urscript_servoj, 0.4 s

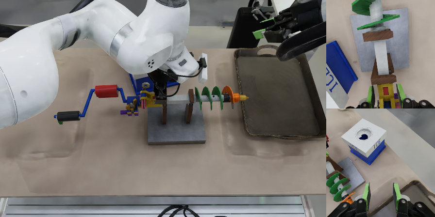R joints -3 -20 3 -128 48 128 -77, 550 -287 327, 41 58 -70, 82 -58 0, 42. L joints -43 10 -3 -102 4 110 42, 434 -6 180, 2 6 -100, -100 -3 -2, 41. Camera -13 -7 858, 51 -2 -86, -1 -100 2
servoj([-0.0458, -0.3468, 0.0521, -2.2287, 0.8418, 2.2274, -1.3451]) # right
rq_move(129) # right
servoj([-0.7469, 0.1812, -0.0468, -1.7736, 0.0650, 1.9265, 0.7411]) # left
rq_move(133) # left

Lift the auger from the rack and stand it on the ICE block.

servoj([-0.7479, 0.1856, -0.0460, -1.8068, 0.0751, 1.9644, 0.7330]) # left
rq_move(132) # left
